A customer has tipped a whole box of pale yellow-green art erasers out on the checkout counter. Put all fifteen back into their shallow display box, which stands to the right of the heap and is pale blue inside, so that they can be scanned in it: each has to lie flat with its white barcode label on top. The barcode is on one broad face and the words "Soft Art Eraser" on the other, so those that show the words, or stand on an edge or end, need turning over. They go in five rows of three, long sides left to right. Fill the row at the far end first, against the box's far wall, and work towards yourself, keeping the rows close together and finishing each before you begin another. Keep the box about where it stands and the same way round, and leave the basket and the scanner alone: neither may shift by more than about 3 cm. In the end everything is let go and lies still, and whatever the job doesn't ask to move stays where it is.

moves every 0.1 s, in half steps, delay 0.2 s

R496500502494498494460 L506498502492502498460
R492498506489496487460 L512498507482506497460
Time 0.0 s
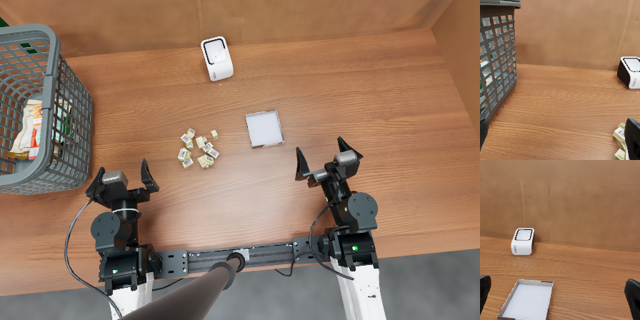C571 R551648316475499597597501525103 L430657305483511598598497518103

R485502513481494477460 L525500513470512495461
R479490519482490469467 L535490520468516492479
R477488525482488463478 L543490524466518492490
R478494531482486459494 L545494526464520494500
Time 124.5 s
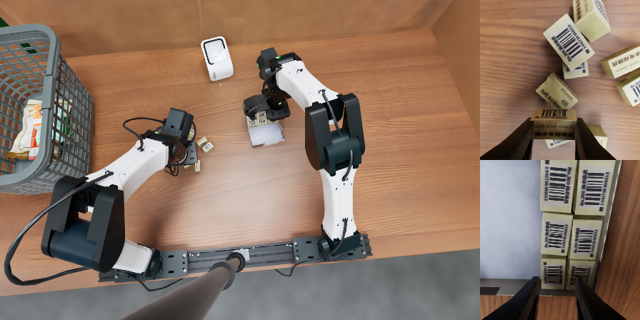C571 R530695358501600502481499598028 L460692323498597525599498513031

R483430489493520522514 L505466472520522509500
R455456474482524531514 L511486471523530513500
R457472476485520527508 L509498476515526511500
R447468471487518527500 L507500478513524513500
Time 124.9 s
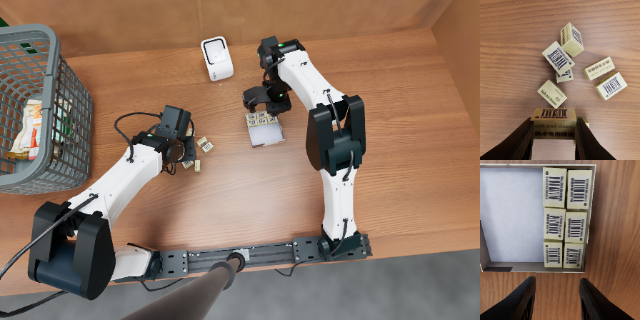C571 R528686356496600497485502599041 L462683324500592539600497506031

R438464463485516527500 L511500481517524513500
R428454454485514529500 L515500479519528513500
R416458450480516533500 L515498477521530513500
R413462446474518533500 L517498475523530515500
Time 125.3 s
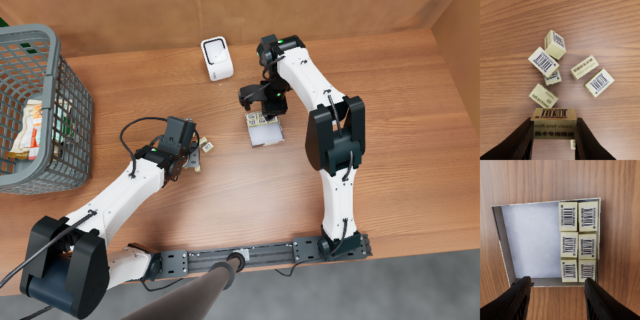C571 R521683351486598489491510599041 L465682323502588548600501495031

R426466454477518529500 L513500475517528515500
R424470452473518527500 L513500475519526517500
R423478446467518526500 L515498477523528517500
R430484452469516522500 L513500477519524515500
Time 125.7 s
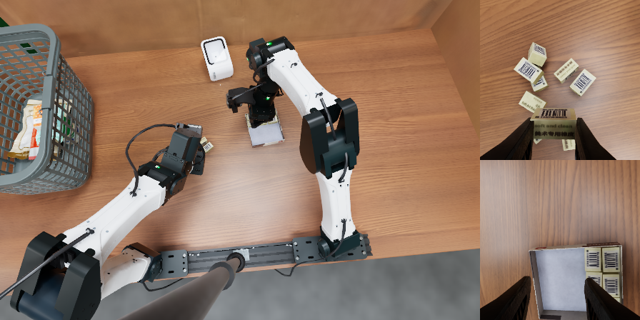C571 R511680344475594479495521598041 L469681322505581559598507482031

R426486450465518522500 L511500477519524515500
R425482446461518522500 L515500477523526515500
R430480452467518520500 L513502477521524515500
R430476452467516520500 L511504477519522517500
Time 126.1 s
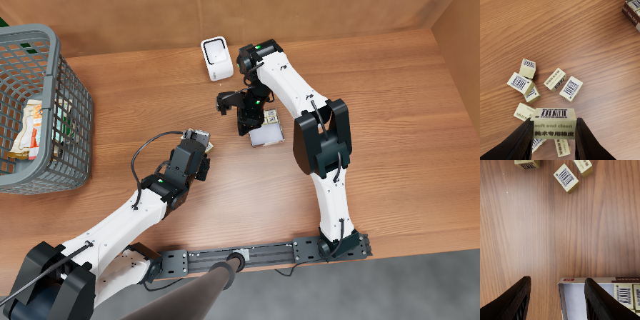C571 R501679336466588465499536593041 L473679320510571569595514472031

R434472455469516518500 L509504476519520517500
R438474457469514516500 L509504476519518515500
R446476465473512515500 L503504480515514513500
R455484470473514515500 L503512480511514515500
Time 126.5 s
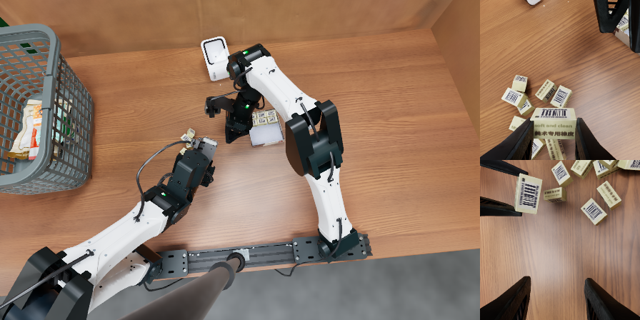C571 R492676329459580456500548588041 L477678319515563577591522465031

R465492474473516513500 L503518480511514515500
R471498475473516511500 L503520480509512514500
R475504473474514509500 L499526478505510516500
R479508471474514507500 L497528480503510516500
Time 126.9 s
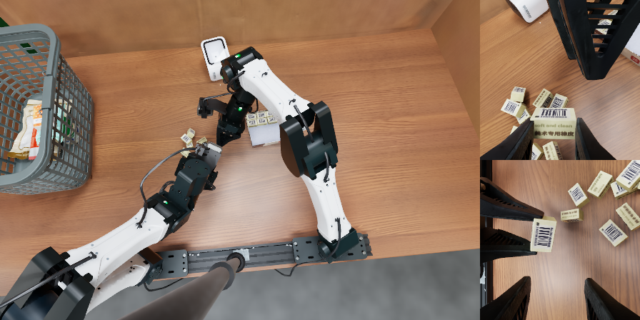C571 R487675326454574451502556583041 L479677318517556581588528462031

R483506477478512505500 L495528482503508514500
R485498483480512507500 L495518486507508512500
R485492489484512509500 L497508488511508513500
R489492489486510507500 L495510488507506510500
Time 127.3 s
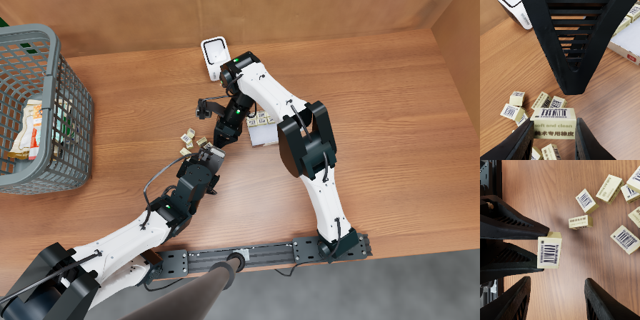C571 R485675323450569448504562578041 L480678318518552583586532461031

R493496490488508505500 L493516486501504512500
R495498490490506503500 L491522486498504510500
R497498490490504503500 L493520486496504508500
R497498490492504504500 L493522486496504508500
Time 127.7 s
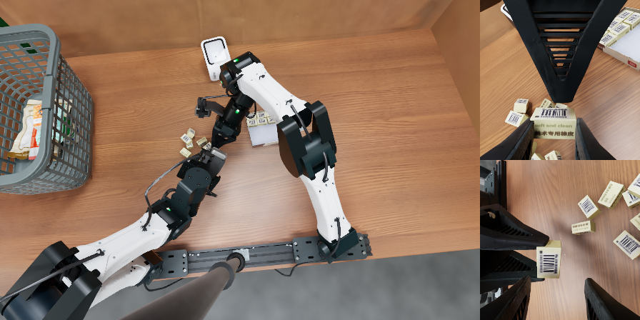C571 R484675323448568448505563577041 L480676318518548586585536462031

R494498492492504504500 L493520486496504508500
R496498492492504504500 L495516488496502506500
R496496496496502504500 L498508492
L498506494
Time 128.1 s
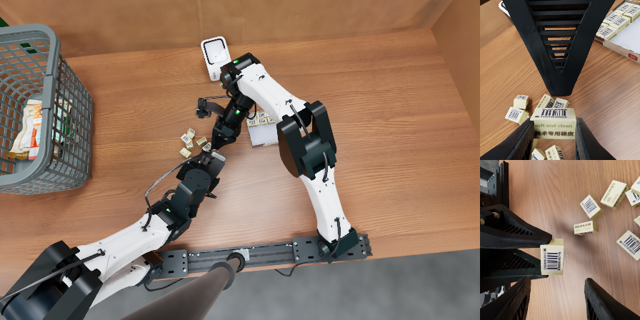C571 R484675322447566446505566575041 L479678317518550585584537460031

L498502498
hold
hold
hold
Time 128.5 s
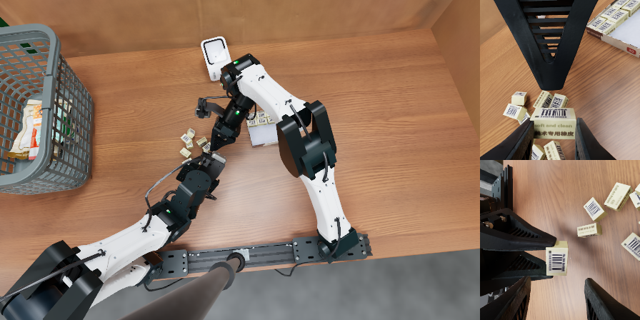C571 R483675322446564446505567574041 L479679316518551584583538460031

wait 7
R496502496
R490506494
R489506489
R487504485
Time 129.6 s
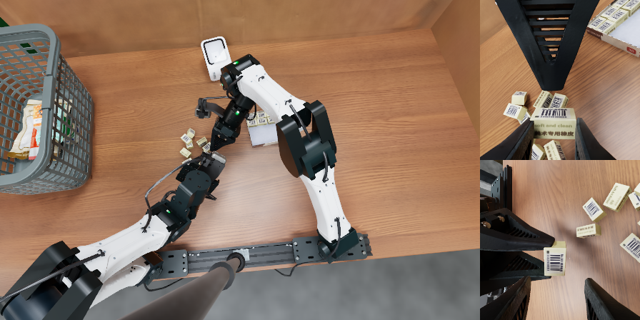C571 R483676322446564446505566575041 L479679316518551584583538460031

R491500488
R494492494
R496486498
R496486498
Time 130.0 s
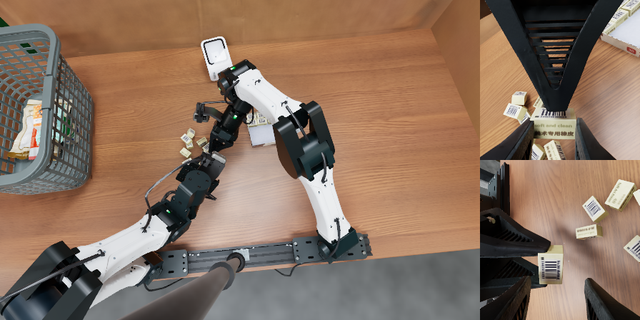C571 R482678320447564445505567574041 L479679316518551584583538460031

R496486500
R496486498
R496486498
R496486500
R498488500
R498490502
R496496498
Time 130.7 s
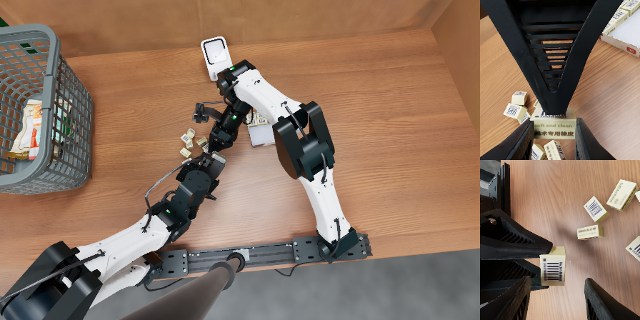C571 R481677320447565445505567574041 L479679316518551584583538460031

R492504494
R491510490
R491514488
R491514488
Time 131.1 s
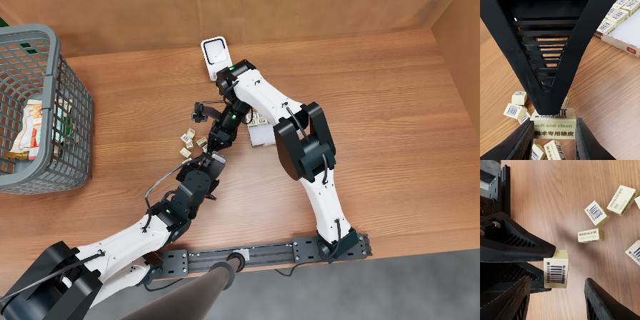C571 R480677320446565446504566575041 L479679316518551584583538460031

R493512490
R496508492
R500504496
hold
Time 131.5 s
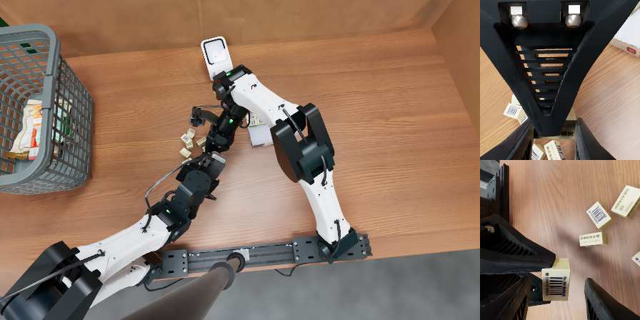C571 R479679318446565446504566575041 L479679316518551584583538460031

hold
hold
R502502500498502500471
R502502500498502500471
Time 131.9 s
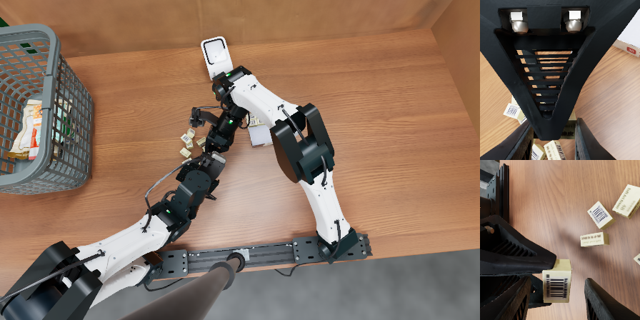C571 R479679318446565446505566575041 L479679316518551584583538460031

R500500500500502500485
R502500502500500498494
R502500502500500498494
R500500502500500500494
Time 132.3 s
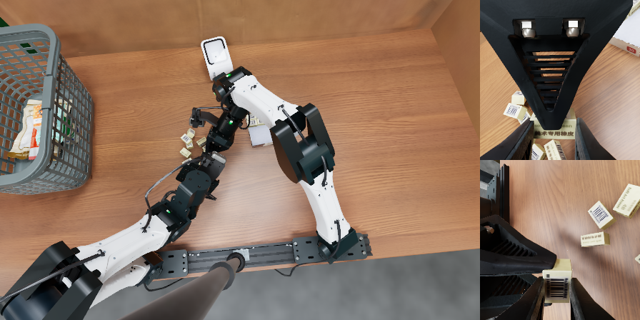C571 R479679318446564446505567574019 L479679316518551584583538460031

R500500504502500500504 L500498500502500500522
L500498500502500500522
L500500500500500500513
hold
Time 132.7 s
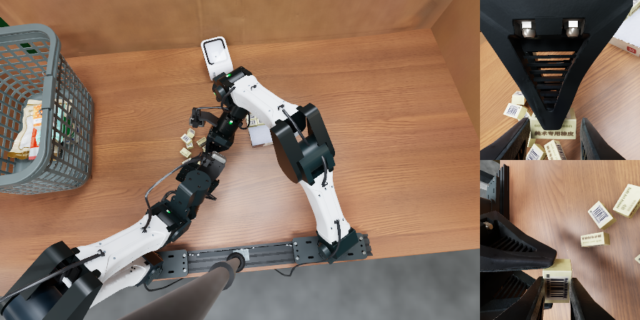C571 R479679318446564446505567574019 L479679316517551584583538460051

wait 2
R503488516504504502500 L500488492504502496500
R508476530508506504500 L501476484506504494500
R514474535516500499500 L477474473502502490500
R526476537524494493500 L450488463492500492500
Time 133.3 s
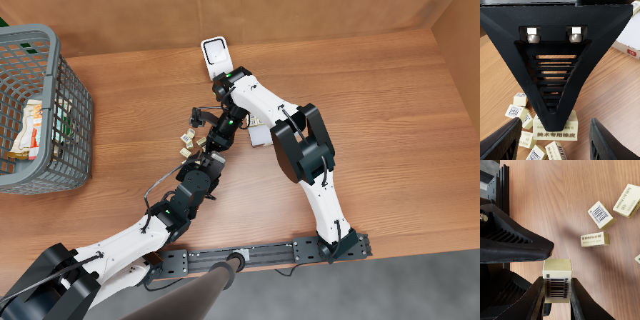C571 R478679318446565447505566575019 L479675316519547586584537461051

R540496534531490488500 L430500458489494489500
R552516533533486484500 L426504460489492487500
R560530533531486482500 L428508460487490485500
R564534535531486480500 L430500462489488485500
